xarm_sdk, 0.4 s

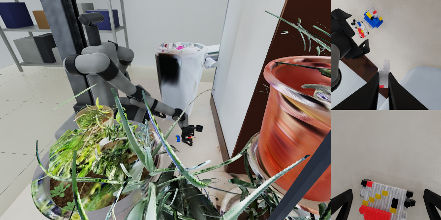R 533 -25 19, 45 -1 -89, -17 -98 -8, 89. L 335 54 143, 67 -3 -74, -55 65 -52, 12. Camera 430 -843 818, -8 82 -56, 100 10 0
right.set_servo_cartesian([533.4, -24.7, 18.9, -175.2, -26.1, -11.9])
right.set_gripper_position(844)
left.set_servo_cartesian([334.7, 53.9, 142.9, -145.0, 24.7, -123.7])
left.set_gripper_position(109)

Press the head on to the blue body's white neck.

right.set_servo_cartesian([534.9, -25.4, 19.5, -175.1, -26.6, -11.9])
right.set_gripper_position(715)
left.set_servo_cartesian([334.6, 53.8, 143.1, -145.0, 24.8, -123.7])
left.set_gripper_position(64)
